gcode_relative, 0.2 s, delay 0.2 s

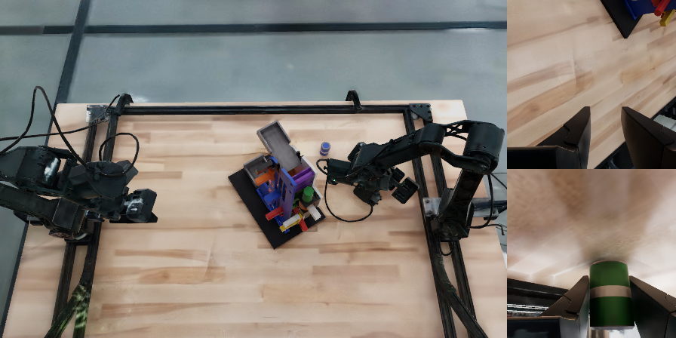R 176 -348 18, 49 -51 -71, 72 70 0, 26. L -35 237 221, -9 -59 -80, -21 -78 59, 22. Camera -310 11 1041, 43 1 -90, 0 -100 -1

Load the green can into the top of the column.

T1 G91 G1 X4.1 Y13.3 Z20.2 A3.7 B0.1 C-0.9 S0.0
T2 G91 G1 X0.0 Y0.0 Z0.0 A0.0 B0.0 C0.0 S20.7
